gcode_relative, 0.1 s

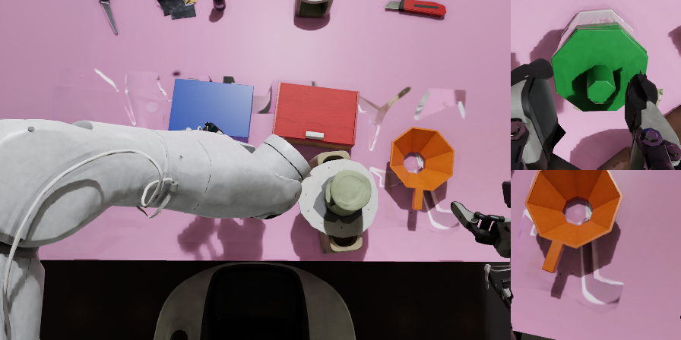R 324 -386 184, 76 16 -63, 19 -98 -1, 119. L 359 21 87, 15 14 -98, 75 -66 2, 43. Camera 229 3 925, 17 0 -98, 2 -100 0

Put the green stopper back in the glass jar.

T1 G91 G1 X0.0 Y0.0 Z0.0 A0.0 B0.0 C0.0 S119.7
T2 G91 G1 X0.3 Y10.9 Z15.3 A0.3 B-1.2 C-2.2 S63.0
